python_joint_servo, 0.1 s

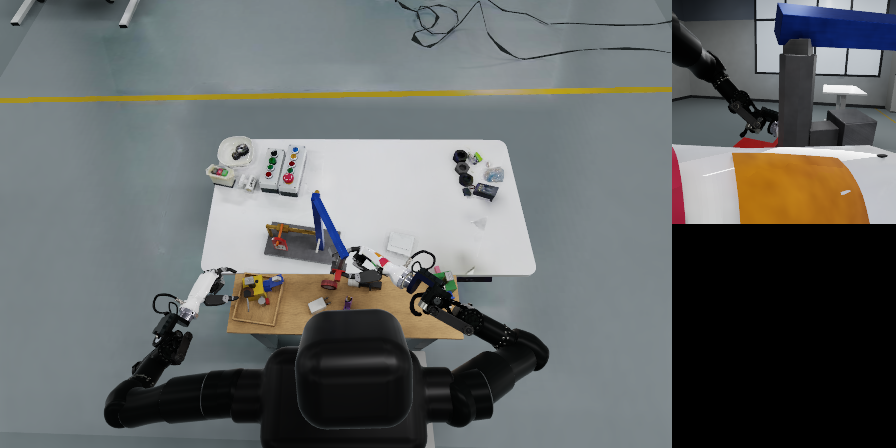R joints 29 -38 45 123 -52 -6 -22, 319 -1 287, -19 98 9, 98 19 2, 31, tips -71 110 181, -80 170 200, -69 120 144, -87 119 134, -108 124 126. L joints 11 59 -53 -78 67 17 -39, 321 343 99, 14 -93 -35, 99 15 -1, 77, tips -1 123 175, -1 219 179, 17 144 132, 32 153 122, 53 161 116. Camera -15 8 1237, 44 1 -90, 1 -100 -1
right.servo_j([0.499, -0.656, 0.782, 2.146, -0.912, -0.097, -0.390])
right.gripper.move(0.031)
right.move_thumb(-0.071, 0.110, 0.181)
right.move_index(-0.080, 0.170, 0.200)
right.move_middle(-0.069, 0.120, 0.144)
right.move_ring(-0.087, 0.119, 0.134)
right.move_little(-0.108, 0.124, 0.126)
left.servo_j([0.196, 1.030, -0.931, -1.361, 1.165, 0.294, -0.679])
left.gripper.move(0.077)
left.move_thumb(-0.001, 0.123, 0.175)
left.move_index(-0.001, 0.219, 0.179)
left.move_middle(0.017, 0.144, 0.132)
left.move_ring(0.032, 0.153, 0.122)
left.move_little(0.053, 0.161, 0.116)

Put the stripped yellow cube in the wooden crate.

right.servo_j([0.501, -0.657, 0.779, 2.144, -0.912, -0.097, -0.398])
right.gripper.move(0.014)
left.servo_j([0.195, 1.030, -0.929, -1.364, 1.168, 0.291, -0.677])
left.gripper.move(0.082)
left.move_index(-0.001, 0.218, 0.180)
